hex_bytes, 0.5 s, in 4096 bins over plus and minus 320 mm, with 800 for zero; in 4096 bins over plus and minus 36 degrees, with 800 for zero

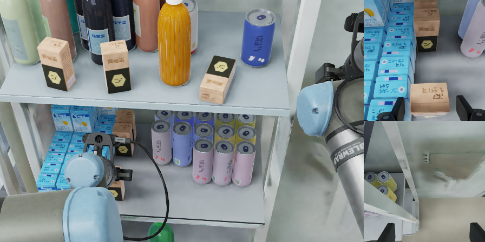R 343 703 771, 4 87 50, 100 0 -9, 88. L -186 1030 803, 4 79 61, 100 0 -8, 66. Camera 1145, 0 72 69, 100 0 0

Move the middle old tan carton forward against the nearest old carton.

80080080080080080000080580179880080080040B
